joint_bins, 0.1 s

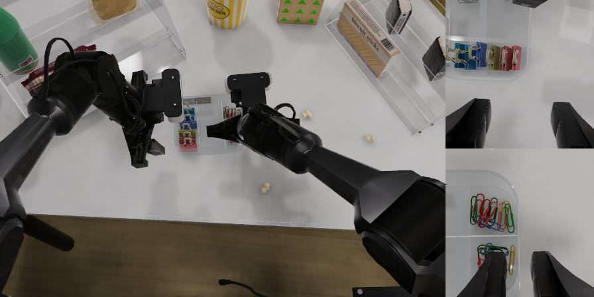R joints 41 114 -76 -26 34 57, 363 -32 45, 42 4 -91, 12 -99 1, 17. L joints -19 104 -76 -17 64 70, 318 130 111, 3 -30 -95, -99 -10 0, 45. Camera 7 6 850, 36 1 -93, 4 -100 0

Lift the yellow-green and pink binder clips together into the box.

126 121 130 131 132 122 112 128 128 128 128 128 128 129
